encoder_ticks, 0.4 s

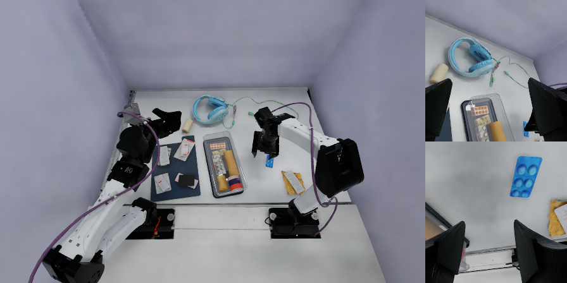R joints 21 95 66 -55 5 33, 262 -195 79, 13 -4 -99, -20 -98 1, 62. L joints -21 43 40 3 -11 -39, 304 200 320, 98 -17 -1, -13 -77 62, 96. Camera -114 37 846, 51 0 -86, 0 -100 0
2292,3128,2800,1425,2103,2420,62,1809,2537,2500,2084,1925,1608,96

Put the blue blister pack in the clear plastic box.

2216,3096,2734,1500,2114,2366,62,1809,2537,2500,2084,1925,1608,96
